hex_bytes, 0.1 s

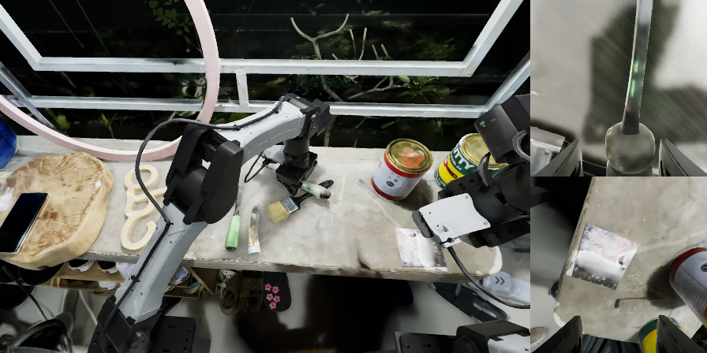R 306 435 195, -3 99 17, -34 -17 93, 47. L 64 610 387, 7 99 -9, 57 3 82, 50. Camera 629, -3 83 56, 100 4 0

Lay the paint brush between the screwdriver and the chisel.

80080080080080080083B8008008008008008007D1
